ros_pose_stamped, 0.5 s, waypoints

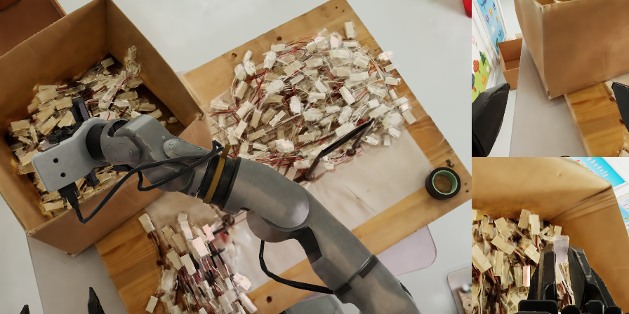R 433 131 166, 54 62 -56, 78 -12 62, 10. L 231 215 147, 92 -23 -32, -24 -97 1, 82. Camera 107 19 873, 25 -14 -96, -48 -87 0
right_pose: {position: {x: 0.4331, y: 0.1306, z: 0.1655}, orientation: {x: -0.585, y: -0.663, z: -0.466, w: 0.002}}
right_gripper: {position: 0.0103}
left_pose: {position: {x: 0.2311, y: 0.2154, z: 0.1466}, orientation: {x: 0.807, y: -0.095, z: 0.578, w: 0.075}}
left_gripper: {position: 0.0818}

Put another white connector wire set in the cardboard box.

right_pose: {position: {x: 0.4354, y: 0.1347, z: 0.1501}, orientation: {x: -0.578, y: -0.669, z: -0.467, w: -0.001}}
right_gripper: {position: 0.0000}
